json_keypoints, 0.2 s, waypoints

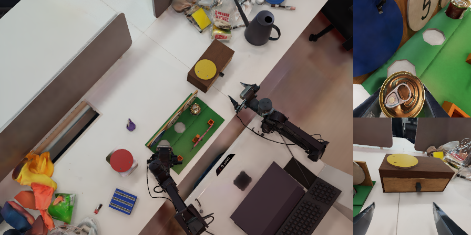R 239 -310 118, 97 -7 -24, -4 -99 12, 88. L 313 147 39, 47 -59 -65, -78 -63 0, 52. Camera 152 249 1498, 16 -18 -97, -76 -65 0
{"right": {"points": [123.0, -302.1, 146.3, 241.6, -257.0, 111.4, 237.1, -363.9, 124.2]}, "left": {"points": [256.4, 218.5, 117.5, 285.3, 124.7, 39.6, 341.5, 170.1, 39.3]}}

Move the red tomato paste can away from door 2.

{"left": {"points": [254.4, 233.1, 118.1, 281.9, 144.2, 40.8, 309.6, 158.2, 40.8]}}
